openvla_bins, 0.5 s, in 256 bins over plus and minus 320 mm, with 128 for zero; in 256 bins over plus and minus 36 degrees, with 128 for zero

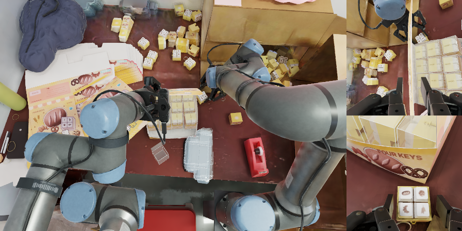R 136 -91 1044, -57 56 60, -48 -82 31, 58. L -37 -66 729, 39 -24 89, 3 97 25, 25. Camera 968, 1 -36 -93

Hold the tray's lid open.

128 129 129 128 128 128 168 128 128 128 128 128 128 75
